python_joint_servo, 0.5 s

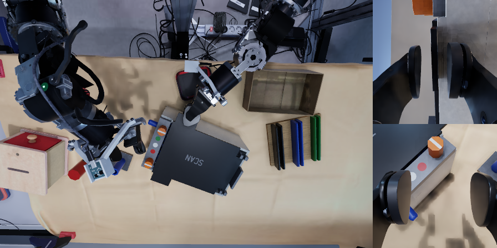R joints 9 25 -10 124 29 -7 -69, 345 -134 179, 77 29 -57, 35 -94 -1, 53. L joints 9 -21 29 97 79 10 -16, 284 -4 114, 69 -73 0, 0 0 -100, 22. Camera 148 1 553, 32 -1 -95, -1 100 -2
right.servo_j([0.158, 0.428, -0.182, 2.170, 0.509, -0.118, -1.207])
right.gripper.move(0.053)
left.servo_j([0.159, -0.367, 0.514, 1.690, 1.384, 0.176, -0.281])
left.gripper.move(0.022)

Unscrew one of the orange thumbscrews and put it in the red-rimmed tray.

right.servo_j([0.152, 0.433, -0.178, 2.171, 0.505, -0.111, -1.191])
right.gripper.move(0.054)
left.servo_j([0.162, -0.378, 0.503, 1.738, 1.273, 0.152, -0.297])
left.gripper.move(0.000)
